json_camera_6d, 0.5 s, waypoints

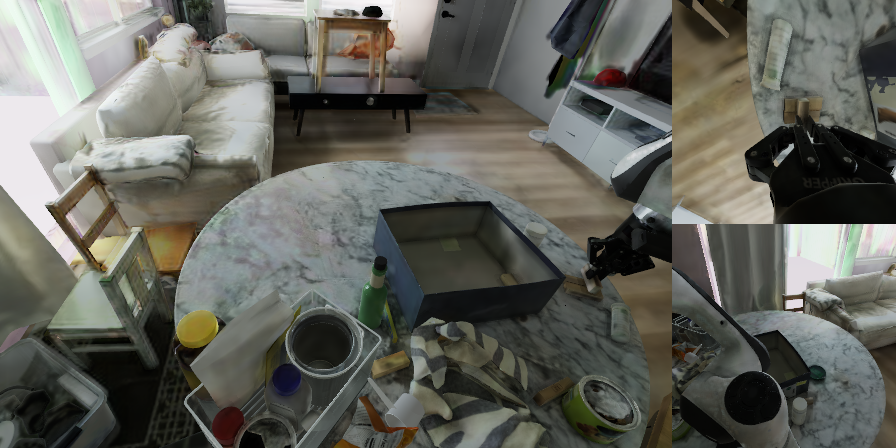R 596 117 761, -19 73 66, -93 -35 12, 15. Camera 585, 5 -78 -63
{"arm": {"position": [0.596, 0.117, 0.761], "rotation": [-0.315, 0.590, -0.744, -0.930, -0.349, 0.117], "gripper": 0.015}}

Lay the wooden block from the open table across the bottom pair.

{"arm": {"position": [0.588, 0.113, 0.752], "rotation": [-0.317, 0.580, -0.751, -0.742, -0.644, -0.184], "gripper": 0.000}}
